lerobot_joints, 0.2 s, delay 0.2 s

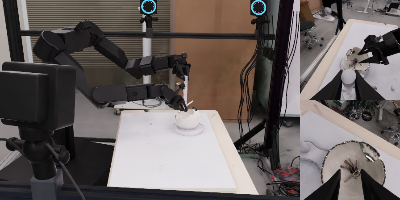R joints -51 1 43 -52 -18 14 45, 648 35 130, 62 38 -69, 69 -68 24, 34. L joints 48 -22 -14 60 47 -51 -51, 621 166 261, 53 -74 -42, -81 -58 1, 20. Camera 1081 -1664 819, -32 88 -34, 94 34 0
{"right_j1.pos": -50.8, "right_j2.pos": 1.0, "right_j3.pos": 42.5, "right_j4.pos": -51.6, "right_j5.pos": -18.2, "right_j6.pos": 14.0, "right_j7.pos": 44.9, "right_grip.pos": 34, "left_j1.pos": 48.4, "left_j2.pos": -21.8, "left_j3.pos": -14.3, "left_j4.pos": 60.2, "left_j5.pos": 47.0, "left_j6.pos": -50.8, "left_j7.pos": -50.7, "left_grip.pos": 20}

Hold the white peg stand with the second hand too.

{"right_j1.pos": -50.7, "right_j2.pos": -0.7, "right_j3.pos": 43.7, "right_j4.pos": -48.4, "right_j5.pos": -17.3, "right_j6.pos": 13.3, "right_j7.pos": 42.5, "right_grip.pos": 0, "left_j1.pos": 48.4, "left_j2.pos": -21.8, "left_j3.pos": -14.3, "left_j4.pos": 60.2, "left_j5.pos": 47.0, "left_j6.pos": -50.8, "left_j7.pos": -50.7, "left_grip.pos": 0}
